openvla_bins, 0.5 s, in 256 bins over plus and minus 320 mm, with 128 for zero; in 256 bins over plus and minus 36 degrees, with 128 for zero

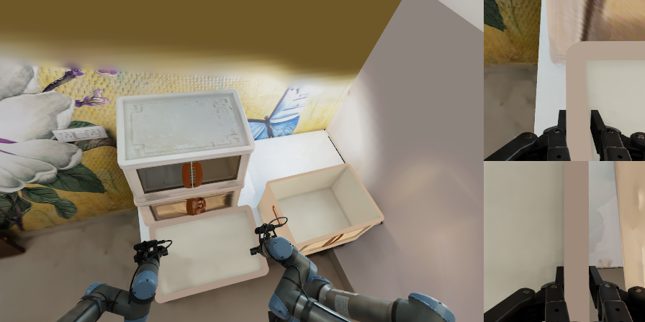R 87 404 1205, -17 32 93, 96 -16 23, 26. L -394 380 1154, -25 -12 96, 96 -16 23, 25. Camera 1342, 13 -57 -81

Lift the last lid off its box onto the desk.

115 143 156 125 124 129 0 116 141 153 122 124 130 1
